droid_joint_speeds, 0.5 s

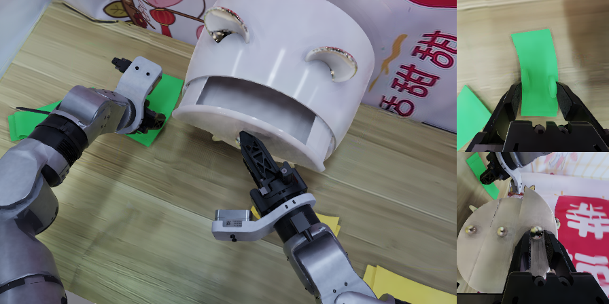R joints -64 -43 76 -33 -31 40 3, 300 71 207, 63 77 -9, 0 12 99, 19. L joints -60 59 -57 40 -73 47 -7, 363 272 12, 45 -4 -89, -11 -99 -1, 51. Camera 110 16 711, 32 13 -94, 39 -92 0

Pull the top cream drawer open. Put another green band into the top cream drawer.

[0.15, 0.12, 0.30, -0.38, -0.64, 0.45, 0.35, 0.93, -0.32, 0.53, 0.03, -0.45, -0.04, 0.37, -0.46, 0.88]
